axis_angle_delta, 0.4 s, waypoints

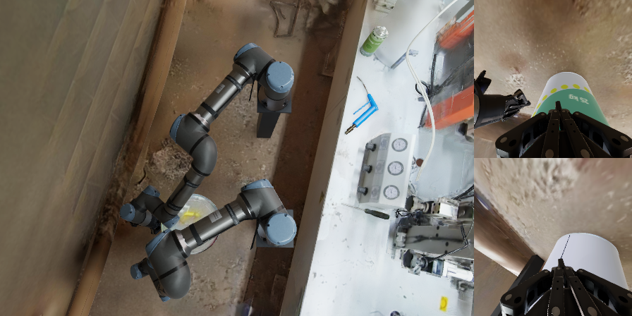R -455 -457 -443, 64 24 -73, -67 63 -39, 0. L -560 -305 -342, 36 -19 -92, 12 98 -16, 0. Camera -165 -284 1435, 0 20 -98, 100 2 0

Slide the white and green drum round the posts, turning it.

right position: 1.2 2.3 -0.8; rotation: 0.42 -0.90 -0.06 0.2; gripper: 0.0
left position: 1.9 -0.6 -1.1; rotation: -0.07 -0.07 0.99 4.0
